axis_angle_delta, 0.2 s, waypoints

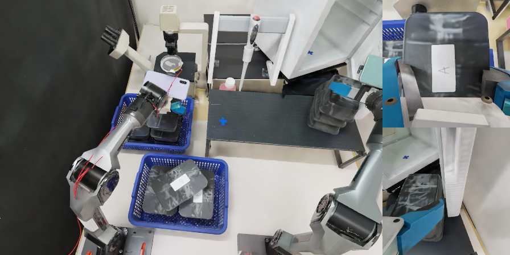R 447 -487 334, 76 -29 -58, -37 -93 -2, 108. L 464 146 175, 54 -3 -84, -5 -100 0, 117. Camera -81 7 915, 53 3 -85, 6 -100 0

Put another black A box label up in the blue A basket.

right position: 2.4 -1.0 -2.3; rotation: -0.07 0.54 -0.84 1.9; gripper: 11.0
left position: 0.0 -0.3 -2.4; rotation: 0.18 0.98 0.00 2.5; gripper: 10.1
